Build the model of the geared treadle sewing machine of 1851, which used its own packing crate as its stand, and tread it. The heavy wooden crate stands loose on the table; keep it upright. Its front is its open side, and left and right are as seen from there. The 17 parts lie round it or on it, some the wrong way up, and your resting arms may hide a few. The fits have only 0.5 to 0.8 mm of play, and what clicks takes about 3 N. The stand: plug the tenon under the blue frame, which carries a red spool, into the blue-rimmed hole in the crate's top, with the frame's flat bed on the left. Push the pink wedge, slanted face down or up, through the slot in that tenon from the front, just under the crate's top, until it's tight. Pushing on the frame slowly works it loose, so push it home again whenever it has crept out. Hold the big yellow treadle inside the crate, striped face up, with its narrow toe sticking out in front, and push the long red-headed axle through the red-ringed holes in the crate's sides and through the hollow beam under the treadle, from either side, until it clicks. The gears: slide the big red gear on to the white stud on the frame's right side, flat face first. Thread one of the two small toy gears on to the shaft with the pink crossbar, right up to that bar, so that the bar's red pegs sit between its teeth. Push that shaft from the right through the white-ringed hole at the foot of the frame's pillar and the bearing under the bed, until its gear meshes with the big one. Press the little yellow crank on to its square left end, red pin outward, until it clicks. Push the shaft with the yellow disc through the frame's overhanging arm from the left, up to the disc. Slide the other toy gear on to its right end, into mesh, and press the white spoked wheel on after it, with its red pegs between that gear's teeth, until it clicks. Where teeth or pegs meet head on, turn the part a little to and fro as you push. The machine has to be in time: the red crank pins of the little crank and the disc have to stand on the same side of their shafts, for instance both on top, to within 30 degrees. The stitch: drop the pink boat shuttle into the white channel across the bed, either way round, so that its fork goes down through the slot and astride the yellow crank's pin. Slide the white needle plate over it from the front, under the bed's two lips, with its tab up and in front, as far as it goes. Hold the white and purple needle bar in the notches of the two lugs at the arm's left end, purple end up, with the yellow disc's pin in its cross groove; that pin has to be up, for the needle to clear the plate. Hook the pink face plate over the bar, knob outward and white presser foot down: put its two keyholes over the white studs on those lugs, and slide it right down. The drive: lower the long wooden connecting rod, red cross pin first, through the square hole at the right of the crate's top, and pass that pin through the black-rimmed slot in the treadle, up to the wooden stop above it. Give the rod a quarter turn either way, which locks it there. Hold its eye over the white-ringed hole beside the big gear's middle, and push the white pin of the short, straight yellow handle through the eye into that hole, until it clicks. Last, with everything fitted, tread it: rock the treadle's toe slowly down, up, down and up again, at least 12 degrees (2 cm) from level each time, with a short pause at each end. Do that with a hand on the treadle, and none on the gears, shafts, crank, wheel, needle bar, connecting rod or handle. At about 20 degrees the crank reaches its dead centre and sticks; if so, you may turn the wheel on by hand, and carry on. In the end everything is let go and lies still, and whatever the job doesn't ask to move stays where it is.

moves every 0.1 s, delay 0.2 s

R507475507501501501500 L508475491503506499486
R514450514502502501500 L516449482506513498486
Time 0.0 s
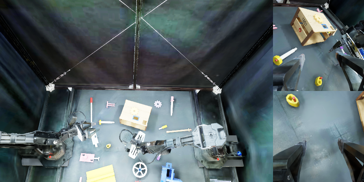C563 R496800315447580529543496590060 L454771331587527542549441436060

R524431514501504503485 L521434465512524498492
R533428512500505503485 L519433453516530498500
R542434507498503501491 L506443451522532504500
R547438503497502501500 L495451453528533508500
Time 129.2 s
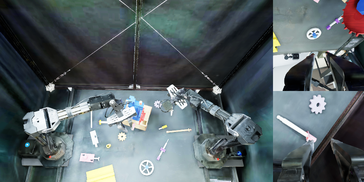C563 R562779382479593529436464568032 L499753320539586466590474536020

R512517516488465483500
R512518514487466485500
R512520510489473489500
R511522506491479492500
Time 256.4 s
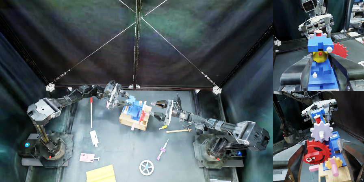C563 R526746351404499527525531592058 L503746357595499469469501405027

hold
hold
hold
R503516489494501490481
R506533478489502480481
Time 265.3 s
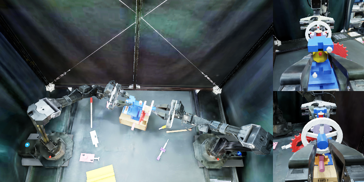C563 R530746350404500529529499596019 L503746357595499469469500405027

hold
hold
R497500501
R495500501
R494499501500499500490
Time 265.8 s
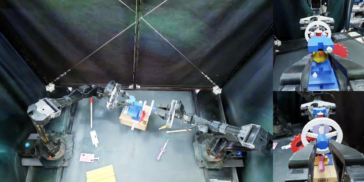C563 R530747350404500529529500596019 L503746357595499469469500405027

R493498501
R494497500
R496497499
R497497498
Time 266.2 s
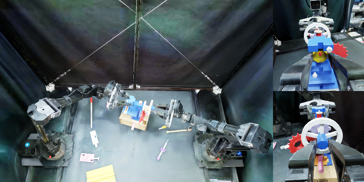C563 R529747351404501530530500596019 L503746357595499469469500405027

R498497498
R498497498
R498498498
R499499499
hold
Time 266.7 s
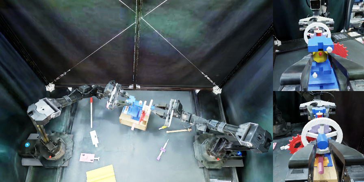C563 R528747351404500529529499596019 L503746357595499469469500405027

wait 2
R498498501
R497498502
R497500502
R497501502
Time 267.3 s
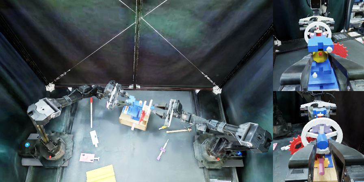C563 R528746351404500529529499596019 L503746357595499469469500405027

R497501501
R496501501
R495501502
R494500503
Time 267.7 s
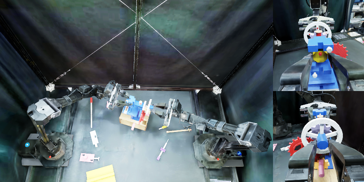C563 R526746351404500528528500596019 L503746357595499469469500405027

R495499504
R495500503
R496499503
R497499503
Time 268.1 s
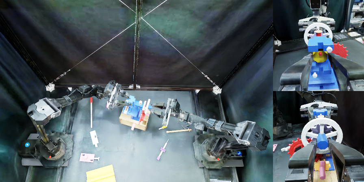C563 R525746352404500528528500596019 L503746357595499469469500405027

R497499503
R497499503
R497500501
R497500501502500499490
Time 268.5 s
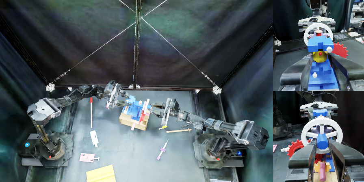C563 R523746352404500528528500596019 L503746357595499469469500405027

R498500501
R500500500500500500490
hold
hold
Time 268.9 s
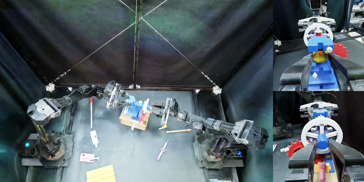C563 R523746352404501528528500596019 L503746357595499469469501405027

hold
R500500500500500500514
R500500500500500500513
R500500500500500500510
hold
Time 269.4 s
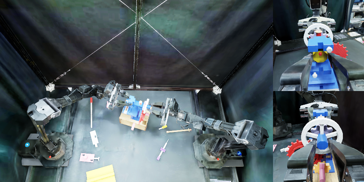C563 R523746352404501528528500596026 L503746357595499469469501405027

hold
hold
R506500499
R511500498
R515500498500501501500
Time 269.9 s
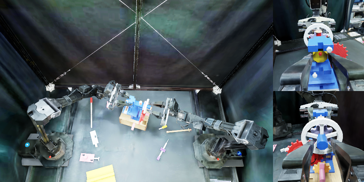C563 R523746352404500528528500596031 L503746357595499469469501405027

R515500499
R514501499
R510501500
R509502498
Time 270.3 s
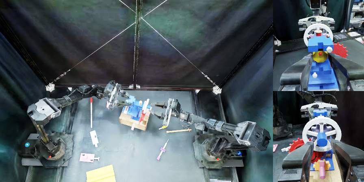C563 R526746351404499528528500596031 L503746357595499469469501405027

R510503496
R511502496
R509502497500500499500
R507502499
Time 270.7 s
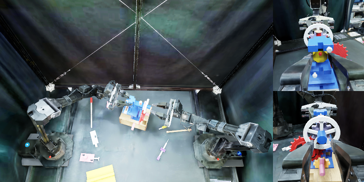C563 R528746350404499528528500596031 L503746357595499469469501405027

R505503500
R505503500
R504503500
R504503500
